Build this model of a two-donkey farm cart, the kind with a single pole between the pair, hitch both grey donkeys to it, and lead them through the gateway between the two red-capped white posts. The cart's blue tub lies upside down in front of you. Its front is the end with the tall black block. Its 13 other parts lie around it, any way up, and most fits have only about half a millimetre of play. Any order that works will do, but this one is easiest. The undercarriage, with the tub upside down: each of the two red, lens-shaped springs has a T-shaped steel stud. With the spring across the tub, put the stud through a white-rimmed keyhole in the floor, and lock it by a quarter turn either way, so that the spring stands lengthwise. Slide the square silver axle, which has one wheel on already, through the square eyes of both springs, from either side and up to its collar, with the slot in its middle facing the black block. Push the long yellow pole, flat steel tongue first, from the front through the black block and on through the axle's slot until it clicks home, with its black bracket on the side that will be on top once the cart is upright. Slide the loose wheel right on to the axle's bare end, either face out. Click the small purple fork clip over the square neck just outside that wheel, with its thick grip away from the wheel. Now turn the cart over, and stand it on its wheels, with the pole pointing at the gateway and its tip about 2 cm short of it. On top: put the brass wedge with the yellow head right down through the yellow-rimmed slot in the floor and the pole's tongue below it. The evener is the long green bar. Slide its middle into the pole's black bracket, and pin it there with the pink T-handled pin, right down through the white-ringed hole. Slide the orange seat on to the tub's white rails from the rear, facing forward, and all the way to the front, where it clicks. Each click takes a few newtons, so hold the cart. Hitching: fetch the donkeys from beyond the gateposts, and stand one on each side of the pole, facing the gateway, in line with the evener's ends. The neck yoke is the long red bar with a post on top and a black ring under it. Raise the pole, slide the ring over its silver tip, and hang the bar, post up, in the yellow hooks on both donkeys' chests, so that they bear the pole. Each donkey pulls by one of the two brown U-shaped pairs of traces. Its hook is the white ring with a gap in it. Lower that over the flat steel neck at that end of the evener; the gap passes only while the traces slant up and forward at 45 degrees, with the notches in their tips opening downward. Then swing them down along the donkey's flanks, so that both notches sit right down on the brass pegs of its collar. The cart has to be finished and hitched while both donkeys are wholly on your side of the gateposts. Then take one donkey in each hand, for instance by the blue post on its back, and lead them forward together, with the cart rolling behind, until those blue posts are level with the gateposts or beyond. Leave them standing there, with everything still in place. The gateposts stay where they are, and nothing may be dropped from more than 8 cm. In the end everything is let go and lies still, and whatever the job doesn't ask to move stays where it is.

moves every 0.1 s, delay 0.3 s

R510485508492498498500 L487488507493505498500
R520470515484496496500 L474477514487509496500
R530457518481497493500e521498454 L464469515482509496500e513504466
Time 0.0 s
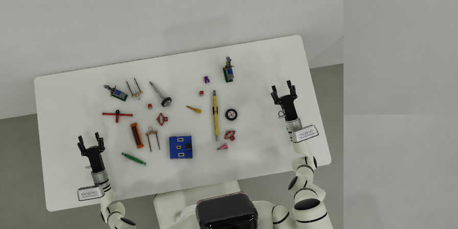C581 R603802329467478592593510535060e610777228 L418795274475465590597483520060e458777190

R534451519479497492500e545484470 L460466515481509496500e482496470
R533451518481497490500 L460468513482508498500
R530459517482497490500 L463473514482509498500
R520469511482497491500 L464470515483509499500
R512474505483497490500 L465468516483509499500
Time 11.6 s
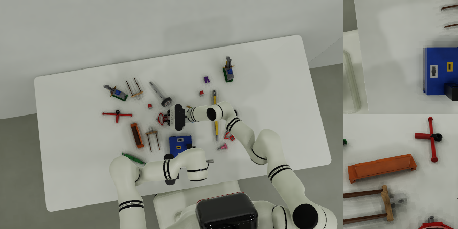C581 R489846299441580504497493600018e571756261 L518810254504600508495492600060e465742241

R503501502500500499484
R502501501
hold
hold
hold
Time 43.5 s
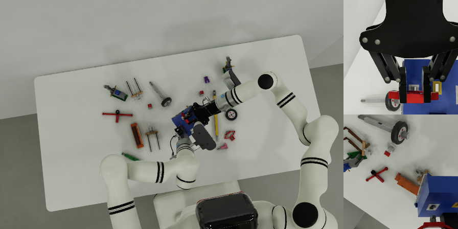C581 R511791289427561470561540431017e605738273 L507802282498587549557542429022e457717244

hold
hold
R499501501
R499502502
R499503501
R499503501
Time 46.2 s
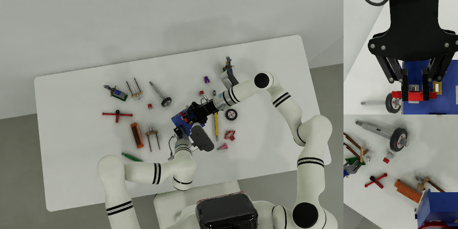C581 R510796291427561471561540431017e601740273 L507802281500586550556542429022e455717244

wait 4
L497499501499507504490
L494498501498515507490
L493498502498517508490
L493498502498516508490
L493497502498516508490
L493497503498516508490
L493497504498516508490e493495497
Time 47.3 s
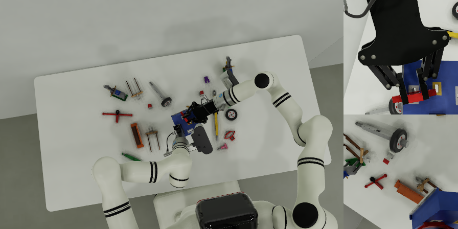C581 R510796291427561471560540431017e602740273 L505802282501588548536545418022e453714243

L493497504498516508490e494497497
L494498504498516507490
L494497504498516508490
L495497505498516508490
L495497505498516508490
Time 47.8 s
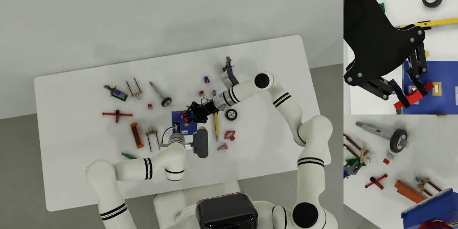C581 R510796291427561471560540431017e602740273 L501800284502589545500545411022e450710241

L496497505498516508490
L496496505498516508490
L497496505498516508490
L498497506498516508490e502500501
L498497506498516508490e503501502
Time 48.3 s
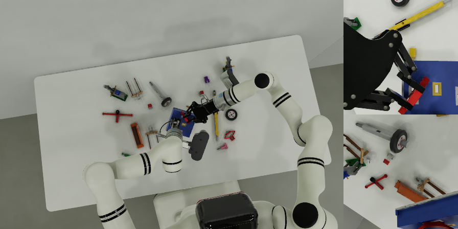C581 R510796291427561471560540431017e602740273 L499799287502591541465539415022e450706241

L499497505497515508490
L499498503498508504490
L500498503499508504490
L500498504499513506490
L500498503499509505490
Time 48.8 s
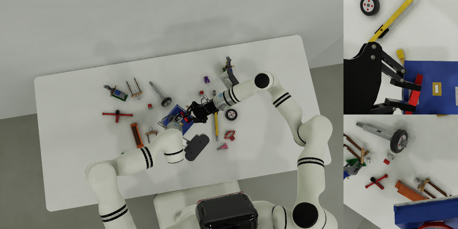C581 R510796291426561471560540431017e602740273 L498797290500593538437529428022e452704241

L500498503498509505490
L501498505498513507490
L501498503499509505490
L500499501499503502490
hold
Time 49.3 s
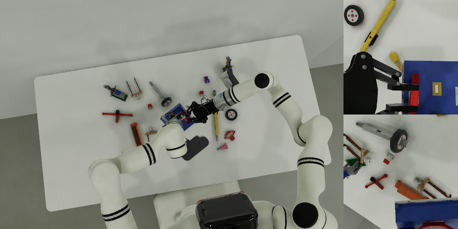C581 R510796291427561471560540431017e602740273 L498796292498593536421521442022e454703242

hold
hold
hold
R500500500500500500514
R500500500500500500514
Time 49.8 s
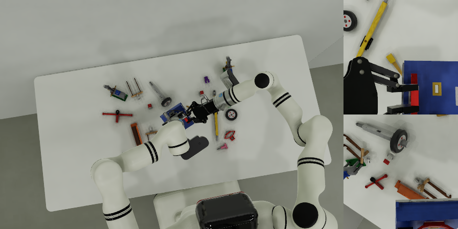C581 R510796291427561471560540431017e602740273 L498796293497593535418518446022e456703242

R500500500500500500512
R498498500
R498498500
R499498500
hold
R507493503
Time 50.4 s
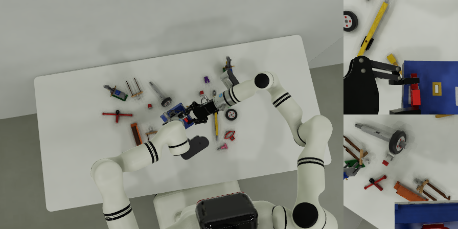C581 R510796291427562471561539431029e602740273 L498795293497593535418518446022e456703242

R514487505
R517486507
R517488506
R519502500507497498500 L502504506501494494490
R521516494514494496500 L504506513502489489490
R523523490517492495500 L506507517503487487490
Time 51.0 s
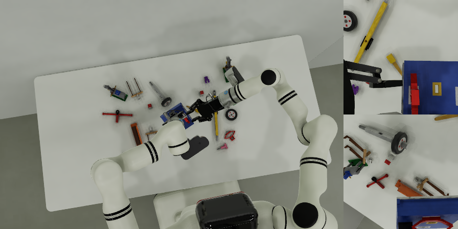C581 R515792293427561471561540431029e605738273 L498795293497594535418518446022e456703242

R523523491517492496500 L507507516502487487490
R523522491516492495500 L508508515501487487490
R524523490515491495500 L508507516501487487490
R523522491516490495500 L508507515501488487490
R523523491515491494500 L508508515500488486490
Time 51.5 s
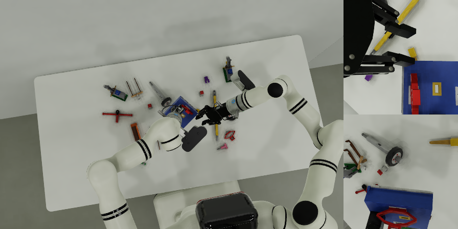C581 R524799290433572479570551451029e616737270 L500799300507592539435534432022e452708242

R522522490515490493500 L508508515500488486490
R523522490515490493500 L508508515499487486490
R522521490514489493500 L508508515499488486490
R523522490513489493500 L509508515498488485490
R522521491513489493500 L509508514498488485490
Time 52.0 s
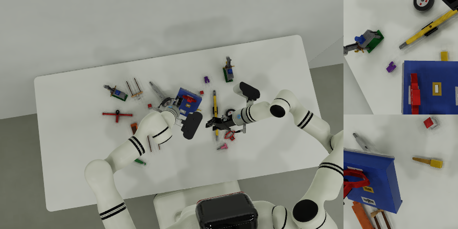C581 R535810285444582490582554480029e625737265 L503802308519588543462547420022e448716241

R523521490513489492500 L509507515498488485490
R522521490513488492500 L509508514497488485490
R522521490512488492500 L509508514496488485490
R522521490512488491500 L510508514496489485490
R522521490512488490500 L510507515496489485490e509525498
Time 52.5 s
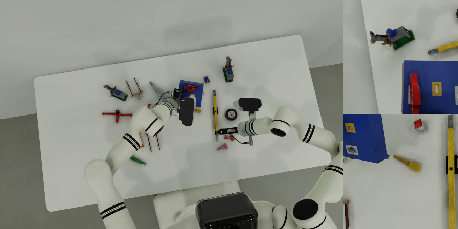C581 R546821280456590501589544510029e631737261 L506806316531583546494550414022e448725240

R521521489511487490500 L507505507497494491490
R521521488510487490500 L505505499498498497490
R513513492505493494500 L504501499
R511511493504494495500 L503498501
R513513495506492494500 L503498501
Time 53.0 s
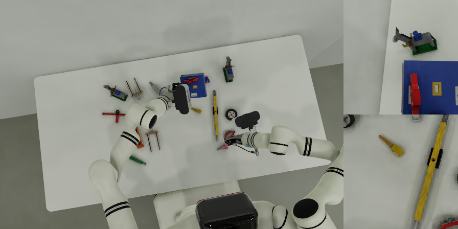C581 R557831276469594513589524538029e632739258 L508809323540579548517544412022e450734239

R513514491505492493500 L502498500
R507508495503496496500 L502499500
R506506496502497497500
R508507496502496496500
R507507495502496496500
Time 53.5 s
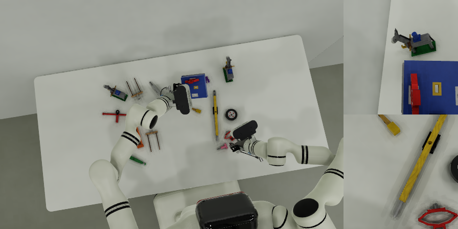C581 R563837273477596518586511551029e632743256 L509809322540578547518544412022e450734239

R505505497502496497500
R505505497502497498500
R506505497502497498500
R506506496502497497500
R505504497501498497500
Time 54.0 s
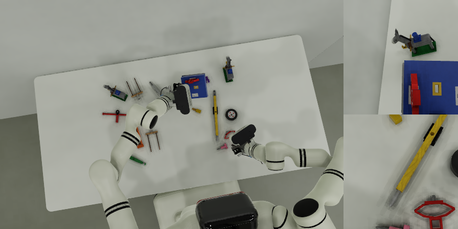C581 R566840272481596521583504556029e632745256 L509809322540578548518544412022e450734239

R502502497
hold
hold
hold
hold
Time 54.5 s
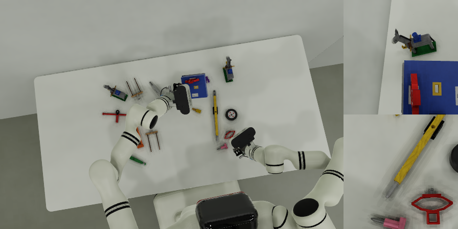C581 R568842271484596522581500559029e631747255 L509809322540578548518544412022e450734239

R494500509
R489500516
R487499518
R490500513
R494504509
R497507505
R498508502
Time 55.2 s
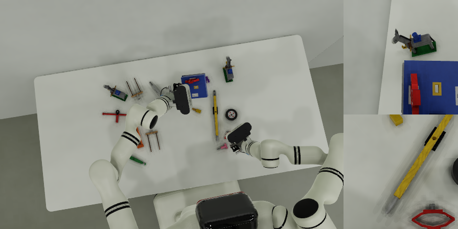C581 R564842276484596522581500559029e628747258 L509809322540578548518544412022e450734239

R498508502
R499506501
R500505500
R500506501
R500506501500500500471
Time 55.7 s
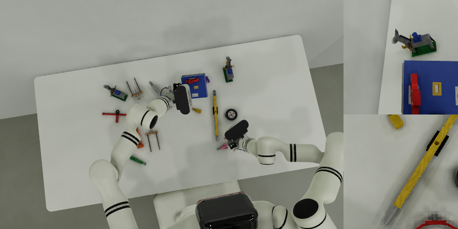C581 R563845278484596522581500559029e626748259 L509809322540578548518544412022e450734239

R501504500500500500471
R501502499500500500482
R501502499500500500484
R501502499500500500484
R501502498500500500484
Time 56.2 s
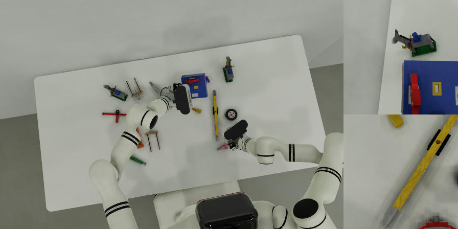C581 R562847278484596523580500559017e625749258 L509809322540578548518544412022e450734239

R502502498
R502502498
R502502498
R502502498
R502502498
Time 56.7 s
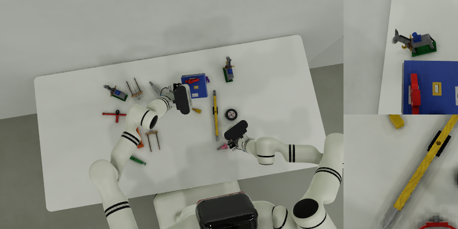C581 R562847279483596523580500560017e625749258 L509809322540578548518544412022e450733239

R502502498
R502502498
R502502498
R502502498
R502502498
R502502498
R500486499499502501490 L500479500
R499471501498503502490 L499458500
R491469509498508507490 L498466504
R487477512497513511490 L497488503
R486482512496515512490 L498501499
R487484511495515512490
R486485512494514512490
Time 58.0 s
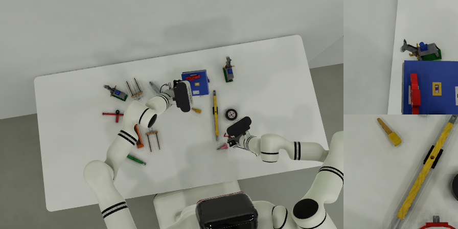C581 R559837280478595522585507552017e628745259 L509798323540578548518544412022e448728240

R486485512494515512490
R486484513494515512490
R486485511493514511490
R486485513492514511490
R485484512492514512490
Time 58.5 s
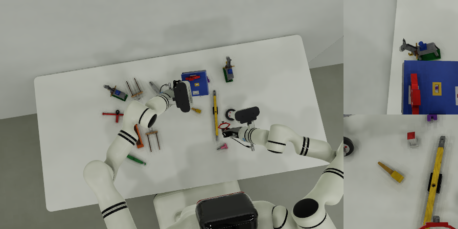C581 R551829285463591520591531527017e631743257 L509798322540578548518544412022e448727240

R486484513491514512490
R486484512491513512490
R486484513491513511490
R485484512490513511490
R484484512489512512490
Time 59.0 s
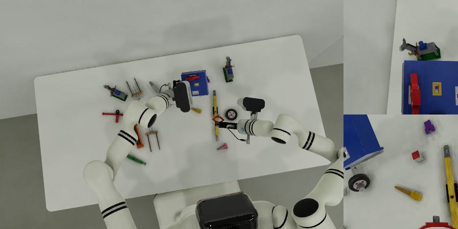C581 R543820291449584517586552499017e632743256 L508798322540578548518544412022e448727239

R484483512489512512490
R484484512489512511490
R483483512489511511490
R483483512488511511490
R484483512487511511490
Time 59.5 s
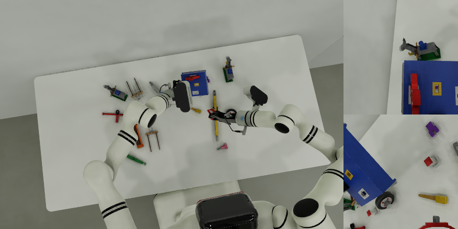C581 R535812297437576514570564469017e631745256 L508798322540578548518544412022e448727239

R484483512487510511490
R484483512486510511490
R484484512486510511490
R484483512486509511490
R484483511485508510490
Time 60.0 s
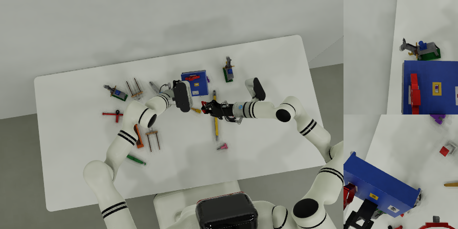C581 R527804302426566511549566443017e627747258 L508798322540578548518544412022e448727239

R484484511486508510490
R490490507492504506490
R492492506492503505490
R491490507491504506490
R491490507492504506490
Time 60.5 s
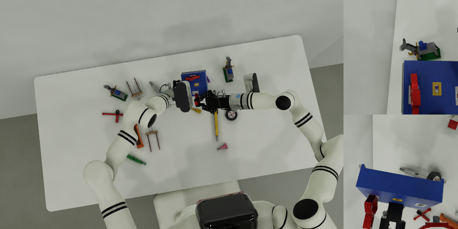C581 R519796308417555508529555422017e621750260 L508798322540578548518544412022e448727239

R494493505494503504490
R497498505496502502490
R499502505
R500504505499501501490
R500504505498501502490
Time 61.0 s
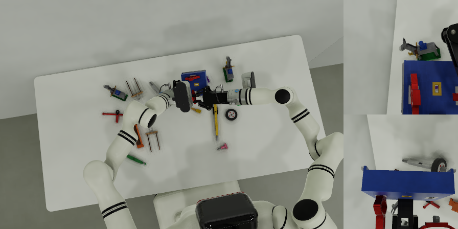C581 R516793310413549506520547414017e618751262 L508799322540578548518544412022e448727239

R501505505
R501503504
R500501502
hold
hold
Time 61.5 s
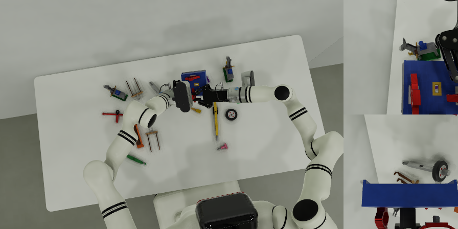C581 R516795313412548506518545413017e615752263 L508799322540578548518544412022e448727239

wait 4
R500500501499500501490
R501500502
R501502502
R501502502
R501503501
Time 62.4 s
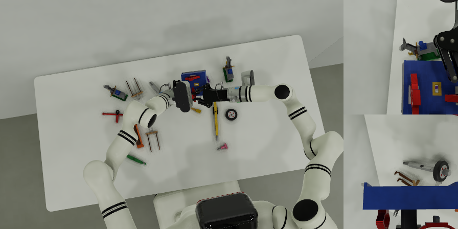C581 R516795313412547506518544412017e615752263 L508799322540578548518544412022e448727239

R501503502
R501504502
R501503502
R501503502
R501503502
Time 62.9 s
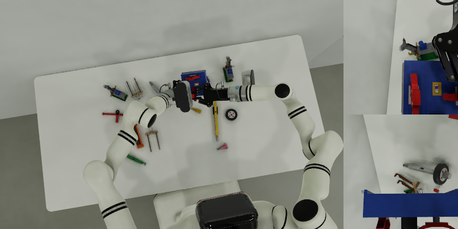C581 R516796314412547506518544412017e614752263 L508799322540578548518544412022e448727239

R501503502
R501503502
R500502501
hold
hold
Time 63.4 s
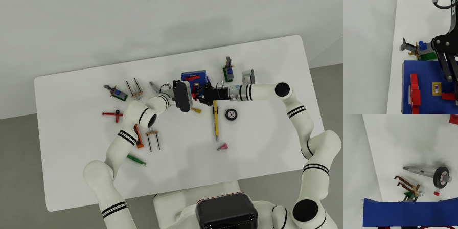C581 R517798315412547506518544412017e612752264 L508799322540578548518544412022e448727239

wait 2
L499501498498494496490
L497503496496487492490
L497504494496484491490
L497503494496484491490
L497503494496485492490
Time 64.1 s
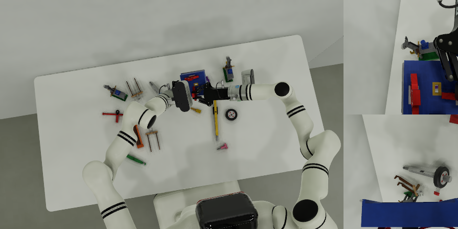C581 R517798315412547505518544412017e612753264 L508799322540578548526541413022e447728239

L498503495496485492490
L499503495496485492490
L499503494496485491490
L499503494496485491490
L500503494495485491490
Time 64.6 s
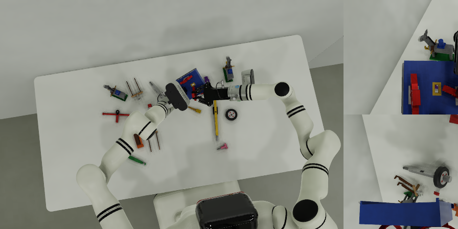C581 R517798315412547505518544412017e612753264 L507801319537576553557527422022e442729236

L501503494495485492490
L501503494496485492490e500519493
L502503493496485492490e501522493
L503504493495484491490
L503503493495484491490
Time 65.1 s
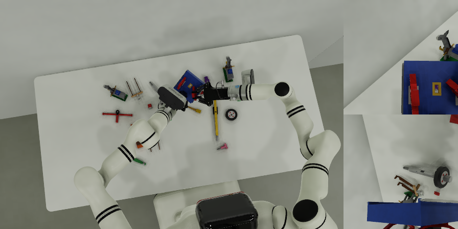C581 R517798315412546505518544412017e612753264 L506803315533575557581509441022e441733234

L504503493495485491490
L504503494496485492490
L504502494496484492490
L505502495495485492490
L505501495495486492490
